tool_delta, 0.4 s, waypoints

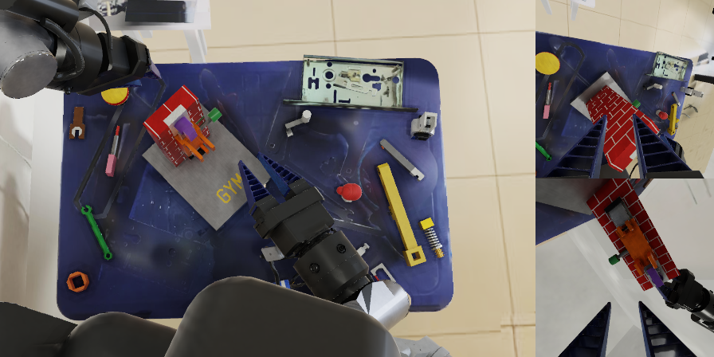R -24 985 207, -60 15 78, -72 -52 -46, 36. L -178 929 323, 39 90 20, 89 -42 16, 34. Camera 1166, 0 98 18, 100 0 0

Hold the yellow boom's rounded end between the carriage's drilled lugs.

R510461468513486548501 L500500500500500500501
